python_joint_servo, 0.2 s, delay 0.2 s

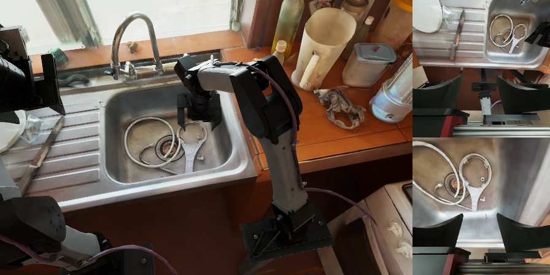R joints 22 124 86 -41 3 30, 381 -63 154, 20 3 -98, -13 -99 -6, 87. L joints 12 87 109 -88 5 9, 276 281 461, 43 1 -90, 4 -100 1, 87. Camera -116 13 907, 51 -11 -85, -20 -98 0
right.servo_j([0.391, 2.166, 1.508, -0.716, 0.052, 0.525])
right.gripper.move(0.087)
left.servo_j([0.214, 1.514, 1.908, -1.529, 0.084, 0.156])
left.gripper.move(0.087)

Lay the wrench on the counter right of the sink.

right.servo_j([0.561, 2.357, 1.393, -0.506, 0.120, 0.809])
